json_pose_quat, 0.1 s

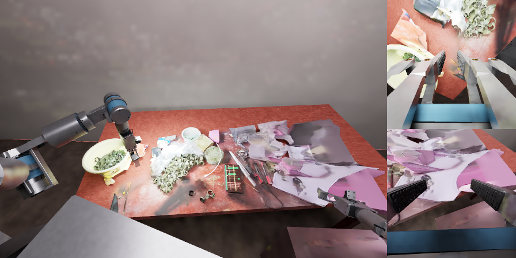R 626 -402 104, 74 1 -68, 2 -100 1, 92. L 450 462 144, 3 2 -100, -56 -83 -4, 28. Base. Head 21 43. Camera 47 20 855, 68 25 -68, 35 -94 0
{"right": {"position": [0.626, -0.402, 0.104], "rotation": [0.002, 0.916, 0.011, 0.402], "gripper": 0.092}, "left": {"position": [0.450, 0.462, 0.144], "rotation": [0.016, -0.956, 0.293, -0.013], "gripper": 0.028}, "base": [0.000, 0.000, 0.000], "head": [0.359, 0.749]}

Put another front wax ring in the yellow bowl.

{"right": {"position": [0.626, -0.403, 0.104]}, "left": {"position": [0.452, 0.404, 0.138], "rotation": [0.009, -0.923, 0.385, -0.008], "gripper": 0.034}}
